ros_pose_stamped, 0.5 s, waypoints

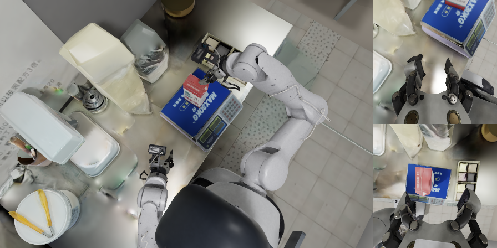R 368 -464 382, 57 3 -82, 8 -100 1, 120. L 338 -105 205, 36 -68 -64, -88 -47 0, 51. Camera 201 -83 1214, 13 -18 -98, -82 -57 0
right_pose: {position: {x: 0.3677, y: -0.4642, z: 0.3819}, orientation: {x: -0.954, y: -0.040, z: -0.297, w: 0.005}}
right_gripper: {position: 0.1199}
left_pose: {position: {x: 0.3384, y: -0.1047, z: 0.2054}, orientation: {x: 0.777, y: -0.466, z: 0.362, w: 0.218}}
left_gripper: {position: 0.0506}

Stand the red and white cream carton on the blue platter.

right_pose: {position: {x: 0.3682, y: -0.4679, z: 0.3824}, orientation: {x: -0.954, y: -0.037, z: -0.297, w: 0.007}}
right_gripper: {position: 0.1206}
left_pose: {position: {x: 0.3385, y: -0.1047, z: 0.2055}, orientation: {x: 0.777, y: -0.467, z: 0.362, w: 0.218}}
left_gripper: {position: 0.0504}
